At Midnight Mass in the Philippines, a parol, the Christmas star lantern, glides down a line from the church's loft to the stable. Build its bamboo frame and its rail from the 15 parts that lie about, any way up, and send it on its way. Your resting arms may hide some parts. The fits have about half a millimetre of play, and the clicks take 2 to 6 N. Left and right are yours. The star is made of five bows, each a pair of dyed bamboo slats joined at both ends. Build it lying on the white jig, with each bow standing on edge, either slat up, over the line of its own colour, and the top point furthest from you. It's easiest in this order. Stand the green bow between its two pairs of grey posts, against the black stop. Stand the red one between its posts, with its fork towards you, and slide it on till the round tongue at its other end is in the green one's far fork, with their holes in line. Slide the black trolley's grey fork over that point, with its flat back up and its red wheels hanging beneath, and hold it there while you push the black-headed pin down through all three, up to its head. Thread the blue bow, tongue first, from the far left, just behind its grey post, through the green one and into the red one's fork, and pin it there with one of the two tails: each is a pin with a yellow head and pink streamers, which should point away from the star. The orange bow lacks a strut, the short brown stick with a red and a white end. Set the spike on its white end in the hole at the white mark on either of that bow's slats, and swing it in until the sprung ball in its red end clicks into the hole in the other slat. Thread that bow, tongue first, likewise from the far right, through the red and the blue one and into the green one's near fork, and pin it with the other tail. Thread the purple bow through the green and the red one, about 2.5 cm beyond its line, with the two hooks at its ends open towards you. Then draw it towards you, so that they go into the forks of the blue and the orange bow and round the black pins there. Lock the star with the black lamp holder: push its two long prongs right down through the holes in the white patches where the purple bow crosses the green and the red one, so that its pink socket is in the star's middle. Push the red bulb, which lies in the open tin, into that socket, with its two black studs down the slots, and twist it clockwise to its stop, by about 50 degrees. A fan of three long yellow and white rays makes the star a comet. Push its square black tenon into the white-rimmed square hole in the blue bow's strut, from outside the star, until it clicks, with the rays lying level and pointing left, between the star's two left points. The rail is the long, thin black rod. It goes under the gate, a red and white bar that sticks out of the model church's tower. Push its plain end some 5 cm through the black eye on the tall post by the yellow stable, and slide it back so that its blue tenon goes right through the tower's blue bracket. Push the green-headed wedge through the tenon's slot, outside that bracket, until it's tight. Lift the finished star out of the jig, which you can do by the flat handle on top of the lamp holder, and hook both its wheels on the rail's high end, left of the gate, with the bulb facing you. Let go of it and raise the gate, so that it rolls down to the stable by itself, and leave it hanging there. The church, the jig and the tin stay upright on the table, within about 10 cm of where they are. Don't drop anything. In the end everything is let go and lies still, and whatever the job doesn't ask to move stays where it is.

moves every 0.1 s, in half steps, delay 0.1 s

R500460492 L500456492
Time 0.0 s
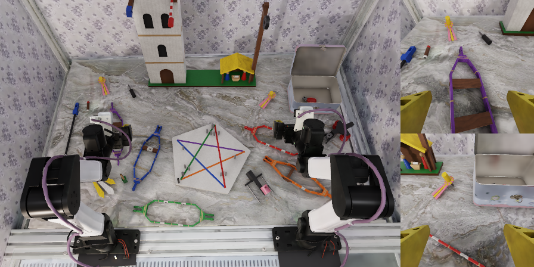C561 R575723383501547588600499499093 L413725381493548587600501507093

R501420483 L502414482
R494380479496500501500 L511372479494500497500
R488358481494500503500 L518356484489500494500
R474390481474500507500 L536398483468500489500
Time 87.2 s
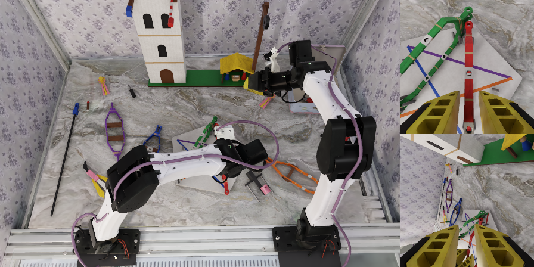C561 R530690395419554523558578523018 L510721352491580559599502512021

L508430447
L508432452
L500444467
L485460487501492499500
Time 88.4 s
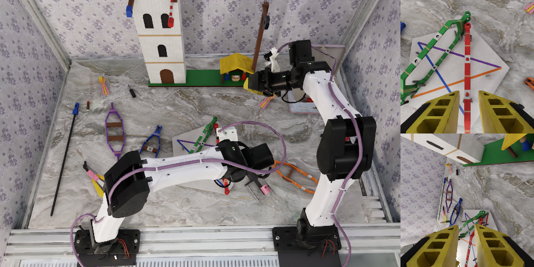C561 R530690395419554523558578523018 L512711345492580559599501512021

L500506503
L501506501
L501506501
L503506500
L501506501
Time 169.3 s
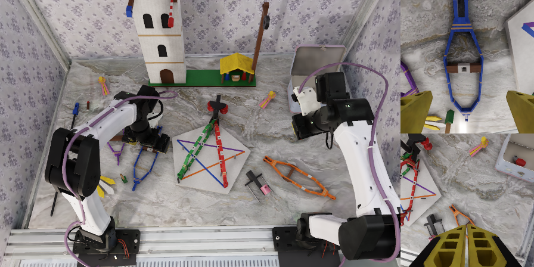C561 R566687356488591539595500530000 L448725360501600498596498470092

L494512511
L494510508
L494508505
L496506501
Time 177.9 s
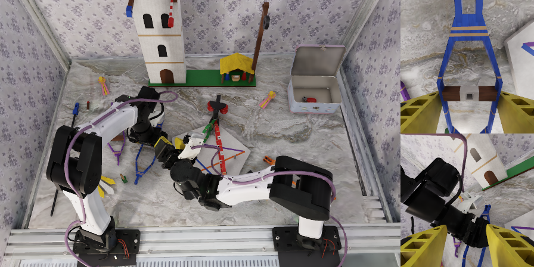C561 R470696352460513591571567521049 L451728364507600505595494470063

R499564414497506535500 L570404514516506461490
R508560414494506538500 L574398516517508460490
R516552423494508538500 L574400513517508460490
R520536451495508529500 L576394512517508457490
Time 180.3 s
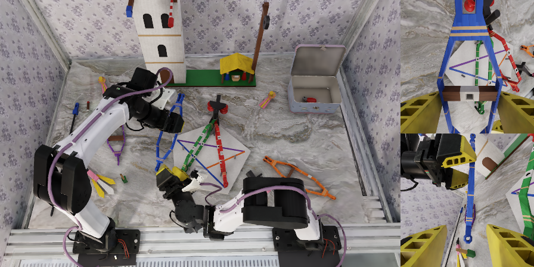C561 R469706335459505591552583519049 L472699367549585518582462457063

L510484505503500494490
L503502503
L500506500
L500508500
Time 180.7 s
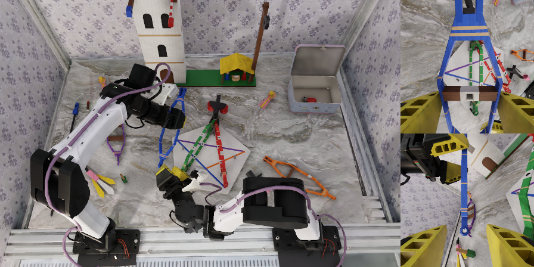C561 R469706335459505591552583519049 L473696368551584520581461456063

L499508501
L499508501
L497508500
L497508500
L497508500
L497508500
L497508500
R491500517500498497500 L497506500
R483500529 L497506500
R477500532502496496500 L497506500
R476498536 L497506500
R474494534 L499506499
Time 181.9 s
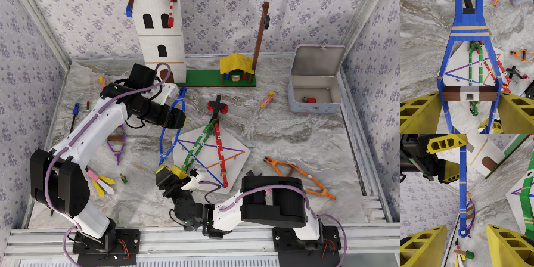C561 R468707337459506591553583519049 L474696368552583520581461456063

R476490533 L497506500
R479490525 L497506500
R482492525501500499500 L497506500
R482492525 L497506500
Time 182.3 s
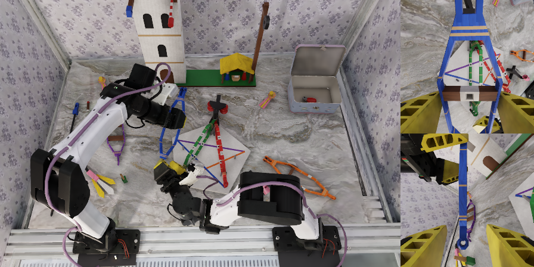C561 R467707340459505591553583519049 L474696368551583520581461456063

R483492529 L497504500
R485492530500502500500 L499504499
R488492525 L499504499
R487494518
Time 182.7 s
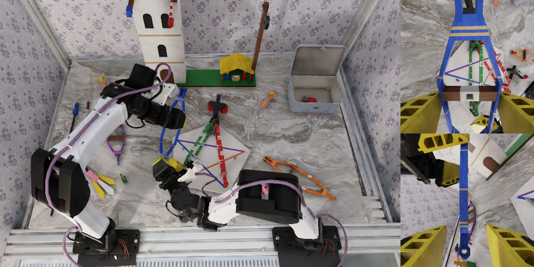C561 R466707343460505591553583518049 L474697368551584520581461456063

R488494514
R488494514
R490492512
R490492512
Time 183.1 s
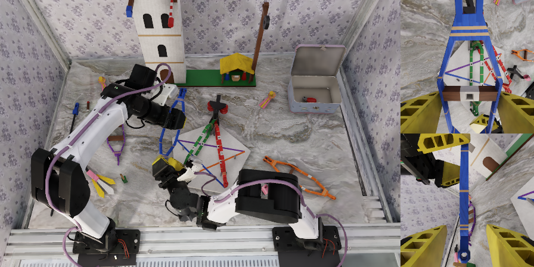C561 R465707343460506591553583518049 L473697368551584519581461456063

R491494511
R495498507
hold
hold
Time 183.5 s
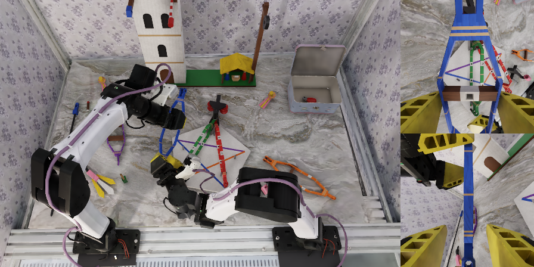C561 R464706344460505591553583518049 L473697368551584519581461456063

hold
hold
R500498500501500499460
R500500500501500499460
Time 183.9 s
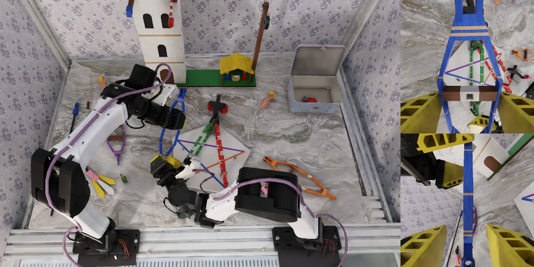C561 R464706344460506591553583518029 L473697368551584519581461456063

R500500500500500500471
R499496499501500501490
R499496499501500501491
R499496499501498501491
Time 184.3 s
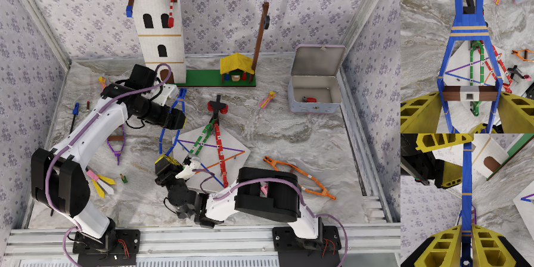C561 R464707344460506591553583518010 L473697368551584520581461456063

hold
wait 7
L500498500500500500515
L500498500500500500515
L500500500500500500514
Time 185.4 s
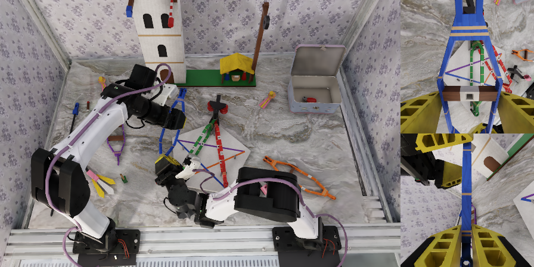C561 R464706344458505591554582520010 L473697368551584520581461456076

R504500502
R507502502498504504491
R507502502497504503491
R507502502497504503491
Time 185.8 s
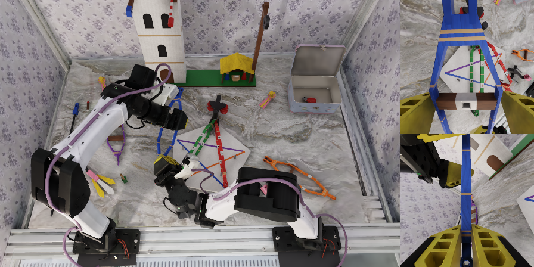C561 R463706344458505590554582521010 L473697368551584520581461456076

R507504502
R506504500 L487480495
R506504500 L478462491
R504504502 L465444486
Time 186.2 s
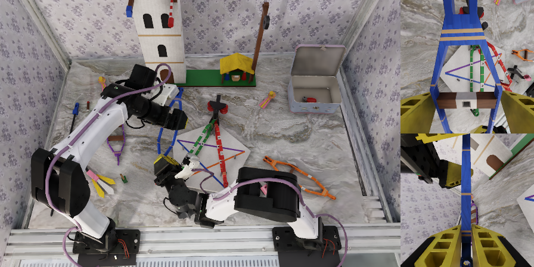C561 R463706344458505590552583520010 L473697368550584519581461457076

R504502502 L460426483
R504502502 L465434486
R504502502 L477450483
L488468481
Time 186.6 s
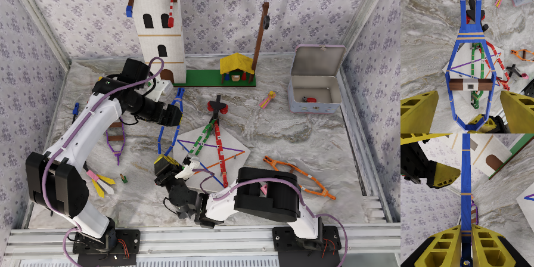C561 R464706344458505591552583519010 L469691367549585520582462457076

L492474486
L492472488
L493472490503504494500
L495472494504502496500
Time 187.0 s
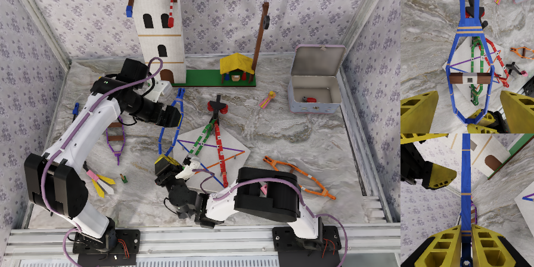C561 R464707344458506591553583519010 L468691366550585518582462457076

L497478497
L500488497
R500496500
R500496500 L500504500
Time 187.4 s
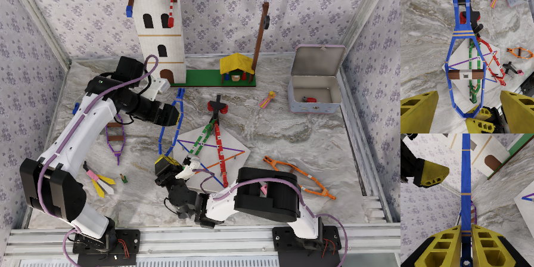C561 R464707344459506591553583519010 L468687365551584520581461456076

L499504501
R500496500 L500504503
L500504503
L501504501
hold
L500504500
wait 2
R507504496496498487491 L501504501500500500472
R514512495493496471491 L501504501500500500472
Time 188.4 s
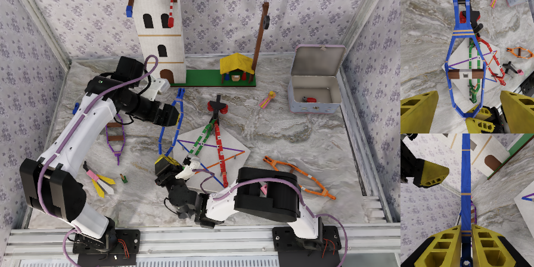C561 R464707344459506591554582519010 L468687365551584520581461456065

R521516494490494460491 L500504500500500500484
R520520495489492453491
R516528499489490447491
R510534505493490442491
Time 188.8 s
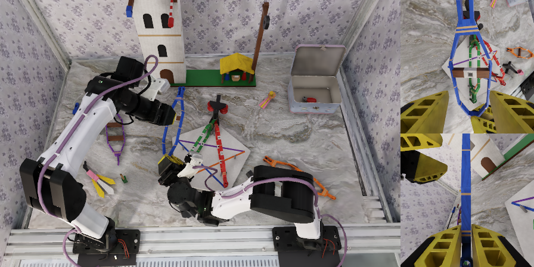C561 R468706344460517590568572517010 L468687365551584519581461456049

R504528510495488439491
R494514514500488441491
R488496516502488443491
R488486516504486445491 L501498504
